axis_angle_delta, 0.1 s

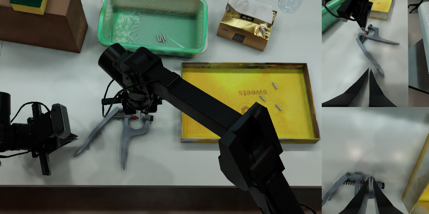R 347 39 22, 10 1 -100, 9 -100 0, 7. L 268 194 34, 20 -74 -64, -97 -25 -1, 0. Camera 3 3 850, 39 -2 -92, 0 -100 2

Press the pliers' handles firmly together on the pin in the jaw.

right position: 0.0 -0.1 2.3; rotation: 0.19 -0.34 0.92 0.6; gripper: 0.7
left rotation: 0.34 0.94 0.07 0.1
